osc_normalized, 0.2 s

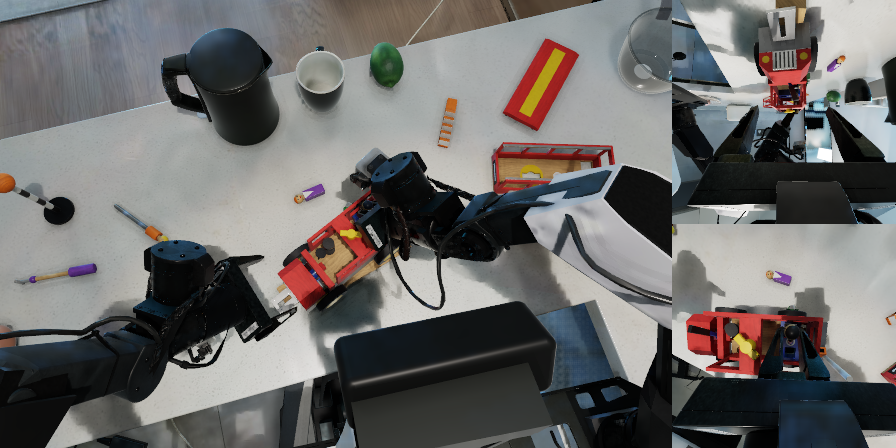R 365 -39 131, 44 33 -84, 49 -87 -8, 17. L 272 124 160, 28 -63 -73, 92 39 1, 85. Camera 169 52 816, 26 -5 -96, -18 -98 0

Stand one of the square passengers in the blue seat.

[-0.008, 0.008, 0.043, 0.028, -0.013, -0.006, 1.00, 0.000, 0.000, 0.000, 0.000, 0.000, 0.000, -0.68]
